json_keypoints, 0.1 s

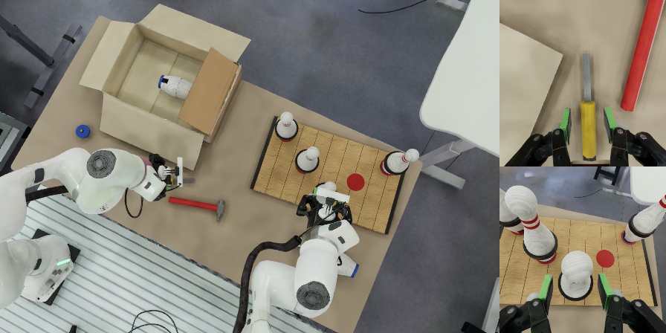R 553 -319 175, 72 10 -69, 19 -98 6, 56. L 399 131 31, 11 -21 -97, -87 -49 0, 42. Camera 372 -188 1262, 15 9 -99, 44 -90 -1
{"right": {"points": [467.1, -330.2, 258.4, 545.8, -281.5, 173.1, 560.1, -355.9, 177.7]}, "left": {"points": [385.8, 155.7, 148.1, 372.1, 115.7, 31.5, 426.6, 146.3, 31.4]}}

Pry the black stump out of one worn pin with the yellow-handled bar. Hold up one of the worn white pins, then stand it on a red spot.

{"right": {"points": [473.7, -328.3, 254.9, 552.8, -280.0, 169.7, 566.9, -354.1, 174.3]}, "left": {"points": [386.3, 154.5, 143.3, 373.0, 114.3, 26.8, 427.3, 144.7, 26.7]}}
